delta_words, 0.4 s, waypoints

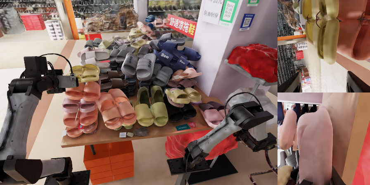R 606 717 638, -14 16 98, 12 98 -14, 15. L -371 360 605, -5 43 90, 7 90 -42, 54. Camera 711, 0 58 81, 100 0 0

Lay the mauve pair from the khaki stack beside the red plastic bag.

R right 0 tipaway 0 close 15 L right 2 down 8 away 6 tipnear 2 cw 1 open 1
